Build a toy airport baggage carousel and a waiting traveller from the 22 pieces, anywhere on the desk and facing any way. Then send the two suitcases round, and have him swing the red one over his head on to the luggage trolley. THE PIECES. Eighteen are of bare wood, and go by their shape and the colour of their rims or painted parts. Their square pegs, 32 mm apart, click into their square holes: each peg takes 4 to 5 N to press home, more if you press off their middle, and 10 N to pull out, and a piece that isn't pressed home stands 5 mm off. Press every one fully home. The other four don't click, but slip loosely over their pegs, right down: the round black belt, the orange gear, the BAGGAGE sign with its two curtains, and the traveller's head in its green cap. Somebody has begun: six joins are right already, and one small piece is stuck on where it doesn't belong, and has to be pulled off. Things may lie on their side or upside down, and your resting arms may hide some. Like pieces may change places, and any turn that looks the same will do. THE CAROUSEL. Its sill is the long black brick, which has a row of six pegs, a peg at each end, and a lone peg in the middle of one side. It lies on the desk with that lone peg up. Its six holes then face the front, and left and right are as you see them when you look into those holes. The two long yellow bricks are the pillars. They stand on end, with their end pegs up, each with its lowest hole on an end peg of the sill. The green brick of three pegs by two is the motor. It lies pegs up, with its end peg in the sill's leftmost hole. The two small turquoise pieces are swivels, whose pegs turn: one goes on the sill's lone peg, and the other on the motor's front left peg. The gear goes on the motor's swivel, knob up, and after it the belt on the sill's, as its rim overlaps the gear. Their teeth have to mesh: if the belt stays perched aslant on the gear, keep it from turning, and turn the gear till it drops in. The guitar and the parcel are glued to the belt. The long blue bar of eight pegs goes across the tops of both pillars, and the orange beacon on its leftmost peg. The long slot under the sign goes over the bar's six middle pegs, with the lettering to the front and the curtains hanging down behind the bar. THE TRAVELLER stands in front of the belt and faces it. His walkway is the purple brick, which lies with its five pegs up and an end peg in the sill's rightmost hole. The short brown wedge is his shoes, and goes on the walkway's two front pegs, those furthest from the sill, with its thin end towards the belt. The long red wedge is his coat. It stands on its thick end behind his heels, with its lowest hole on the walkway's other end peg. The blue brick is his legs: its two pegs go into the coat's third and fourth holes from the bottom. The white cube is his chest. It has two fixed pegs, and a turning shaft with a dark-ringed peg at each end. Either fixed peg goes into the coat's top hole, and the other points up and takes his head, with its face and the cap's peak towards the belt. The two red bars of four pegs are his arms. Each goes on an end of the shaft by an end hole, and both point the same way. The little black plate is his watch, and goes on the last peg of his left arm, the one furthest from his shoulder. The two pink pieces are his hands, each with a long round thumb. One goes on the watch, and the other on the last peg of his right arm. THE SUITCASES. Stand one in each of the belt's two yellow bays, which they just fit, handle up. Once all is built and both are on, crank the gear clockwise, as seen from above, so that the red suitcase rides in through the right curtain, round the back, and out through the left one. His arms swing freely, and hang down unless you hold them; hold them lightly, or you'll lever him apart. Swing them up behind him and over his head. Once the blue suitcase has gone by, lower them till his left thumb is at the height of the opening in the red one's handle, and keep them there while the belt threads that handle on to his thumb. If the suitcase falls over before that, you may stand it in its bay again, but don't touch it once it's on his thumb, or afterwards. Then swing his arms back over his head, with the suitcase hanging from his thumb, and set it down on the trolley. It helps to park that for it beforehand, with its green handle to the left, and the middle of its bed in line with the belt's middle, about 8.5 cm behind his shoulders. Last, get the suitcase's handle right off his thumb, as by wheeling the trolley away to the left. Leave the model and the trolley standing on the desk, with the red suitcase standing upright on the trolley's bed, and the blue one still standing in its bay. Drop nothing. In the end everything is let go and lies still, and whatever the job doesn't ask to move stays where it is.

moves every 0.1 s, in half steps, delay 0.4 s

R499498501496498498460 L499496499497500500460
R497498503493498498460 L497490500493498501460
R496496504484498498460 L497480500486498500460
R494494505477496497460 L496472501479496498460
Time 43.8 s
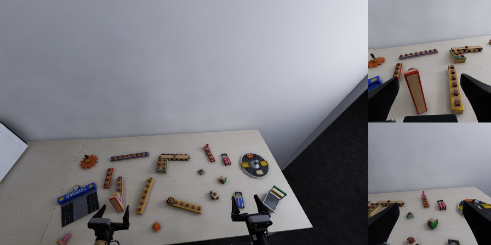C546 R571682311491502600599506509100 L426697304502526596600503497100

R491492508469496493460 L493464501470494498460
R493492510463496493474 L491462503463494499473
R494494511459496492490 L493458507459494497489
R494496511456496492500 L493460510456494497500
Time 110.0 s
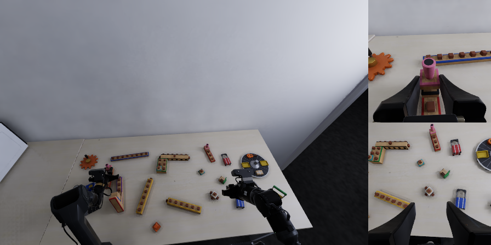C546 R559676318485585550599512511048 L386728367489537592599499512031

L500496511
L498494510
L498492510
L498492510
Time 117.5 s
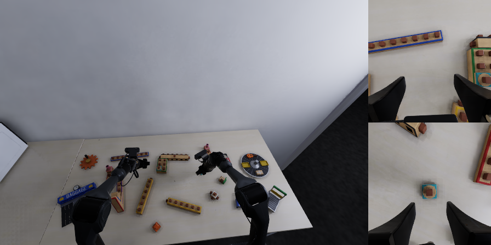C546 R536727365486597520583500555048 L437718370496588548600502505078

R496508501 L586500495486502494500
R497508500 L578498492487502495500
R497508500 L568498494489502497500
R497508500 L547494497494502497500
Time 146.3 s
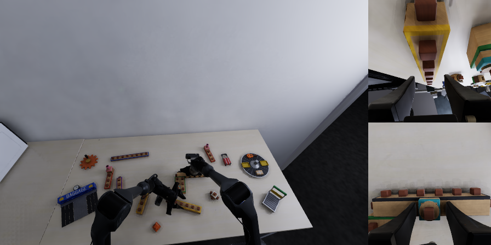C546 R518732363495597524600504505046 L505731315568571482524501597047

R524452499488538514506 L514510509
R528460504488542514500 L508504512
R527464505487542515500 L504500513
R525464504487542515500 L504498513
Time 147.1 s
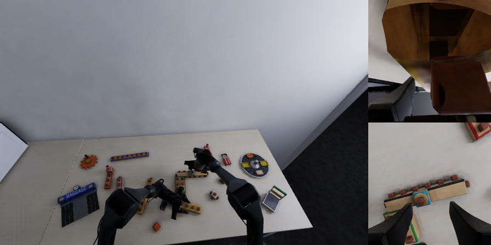C546 R524720362492598517596512473057 L511737312568571481524502597047

R523482501484540515500 L494452508510504499488
R524486499484540515500 L489436505514508498488
R521492499483540514500 L475438496524518494490
R521496499481540515500 L462448483530526494490
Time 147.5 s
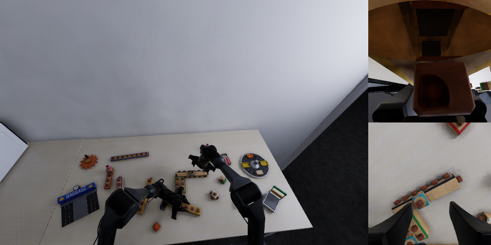C546 R528716364487598513585517451057 L510737312568571482523503597032

R521500499480540514500 L453462479536532494490
R523506498480540514500 L451470477538534494490
R523510498480540514500 L457472486540534493490
R520512498480540514500 L463472493541534491490
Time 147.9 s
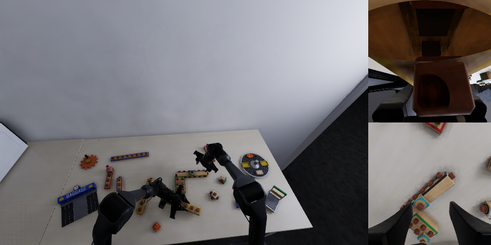C546 R532716365481598509570519431057 L508729311568571483531494595032

R521516496477540513500 L473472503543534490490
R521522494477540513500 L477472508543534490490
R520524492477538513500 L481472512543534490490
R520524492477538513500 L483472516541532491490
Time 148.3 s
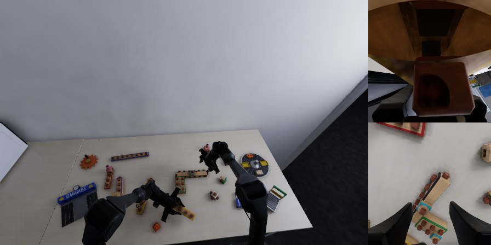C546 R536717366475597505550518415057 L501725307568572484547476585032

R517522495478536512500 L484472518541532491490
R517520495480534511500 L485472519541532491490
R510524496481530509500 L487472524543532490490
R506528495484526509500 L488470525543532490490
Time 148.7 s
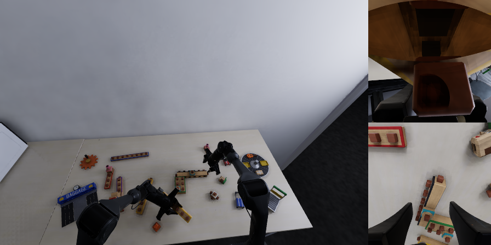C546 R540721366468595501528511405057 L498722308569571486559457569032

R495532494489516505500 L489468529546532490490
R486532494494506503500 L491466531546532490490
R487522495 L492464535547532491490
R487510495 L492464535547532491490
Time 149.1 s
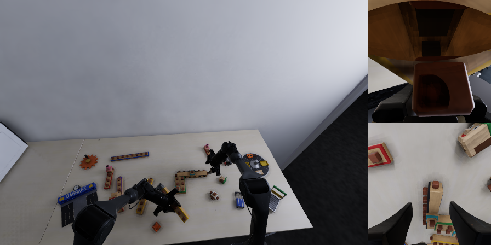C546 R543725366463593498510502401057 L496720309570571487566443549032

R490502495 L492462535547532491490
R490500495 L492462535547532491490
R492500494 L492462538547532491490
R492500494 L492462538548532493490
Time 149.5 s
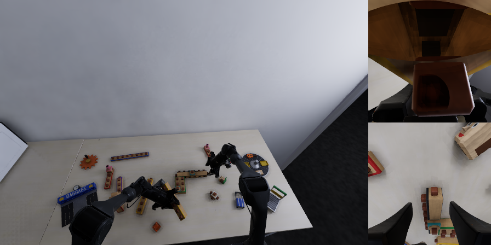C546 R543729366462593498506500400057 L494717312571570489570433524032

R492498494 L490464537547530494490
R489498494 L490466537547530494490
R490500493 L489466538547530494490
R492500494 L488464539547530494490
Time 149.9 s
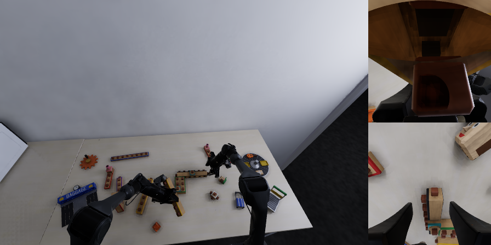C546 R543729366462593498506500400057 L493713316572569491569427497032

R490498495 L488466539548530496490
R490498495 L487468542548530496490
R490498495 L487470542547530497490
R490498495 L486470543547530497490
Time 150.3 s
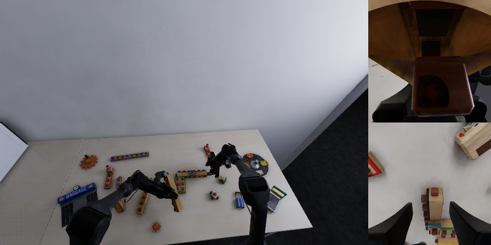C546 R543729366462593498506500400057 L492710320573568494564429471032

R490498495 L486476543545530499490
R493498496 L485478545547530500490
R494498497 L484480548547530500490
L483482549545530501490
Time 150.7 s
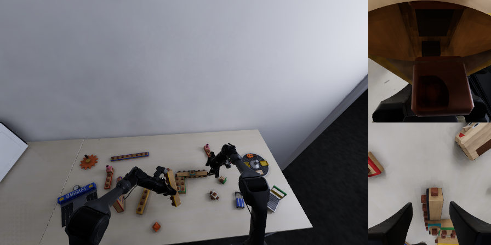C546 R542729366462593498506500400057 L491707325574567497555437446032

L481486553545530501490
L481488556545530501490
L481496562545530501490
L480502569545530504490
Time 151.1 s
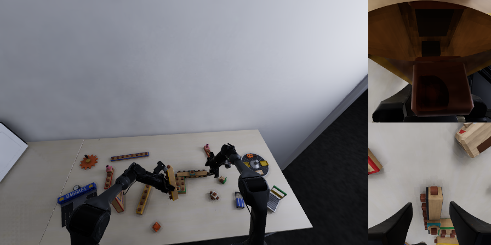C546 R542729366462593498507500400057 L489705331574567499544450425032

L479512574542528504490
L481518573537524504490
L482518566531518504490
L487508548523512503490
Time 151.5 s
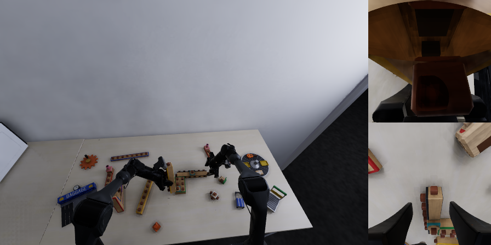C546 R542729366462593498507500400057 L487706339574568501530468410032

L489506541520510503490
L490504539518508502490
L488504539518508502490
L488502536516506502490
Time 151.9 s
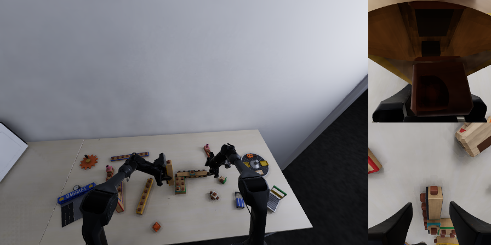C546 R541729366462593498507500400057 L485711348573569502520482404032

L488500534516504502490
L489498529513504502490
L489498529513504502490
L488498531513504502490
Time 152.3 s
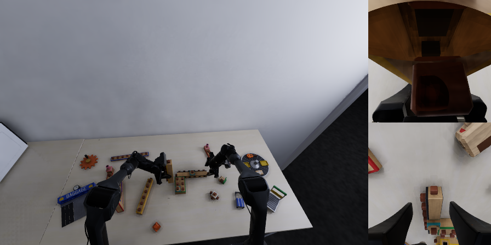C546 R541729366462593498507500400057 L484714352572569502515487402032

L489496527513504502490
L491492522511502500490
L492490518508500500490
L492488515508500500490
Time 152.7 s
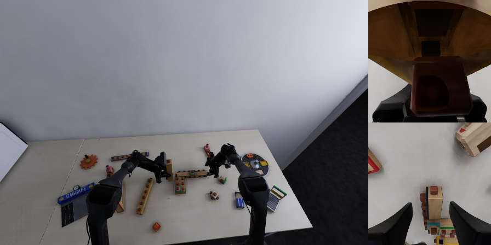C546 R541729366462593498507500400057 L484716354572570502512490401032

L492486518508498500490
L492486515508498500490
L492486515508498500490
L491486517508498500490
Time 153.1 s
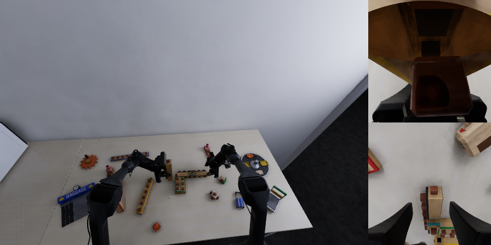C546 R541729366462593498507500400057 L483717355572570502511492401032

L492486515508498500490
L492486515508498500490
L492486515508498500490
L492486515508498500490
L491488517507498499490
L492488515506498500490
L495488513
L498488510
L500490508
L498492507
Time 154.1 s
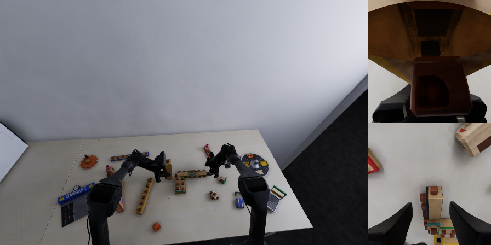C546 R541729366462593498507500400057 L483716356571570503511493401032

L500494506
L498494504
L498494504
L498494504
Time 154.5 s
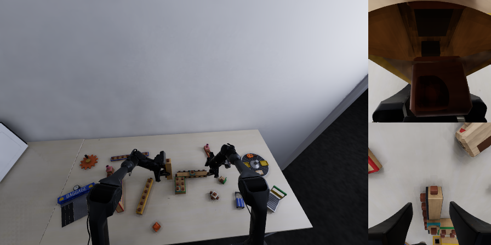C546 R541729366462593498507500400057 L483716356571570504511494401032

L498494504
L498494504
L498496504
L500496503
hold
L503508509506502500490
L504518513507504502490
L505524517508506500490
L507528516506506500490
L507522510503504500490
L511518506
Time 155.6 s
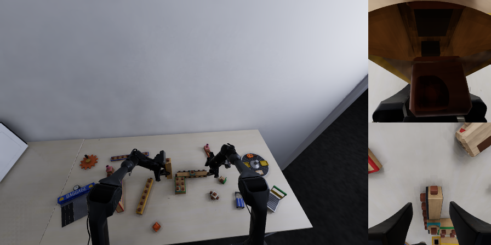C546 R541729366462593498507500400057 L482716358571570505511497401032

L511518503
L513520502
L517522500
L516518499
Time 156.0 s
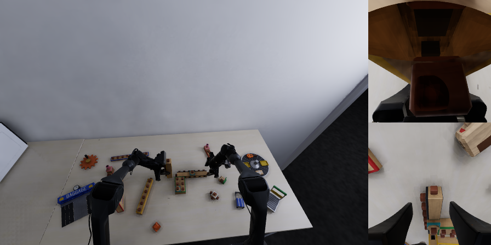C546 R541729366462593498507500400057 L482719359571571505508499400032

L514514498
L511510495
L511508495
L511506495
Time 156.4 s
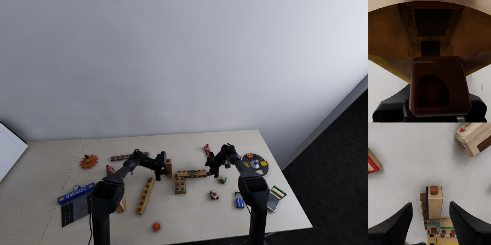C546 R541729366462593498507500400057 L483721360570571506509500400032

L511508495
L510508496
L509508495
L510508496
L510506496
L509506495
L510508496
L510508496
L509506495
L509506495
L510506496
L510506496
L509508495
L510506496
L510506496
L510506496
L510506496
L510506496
L509506495
L506504497
L503504497
L500504497
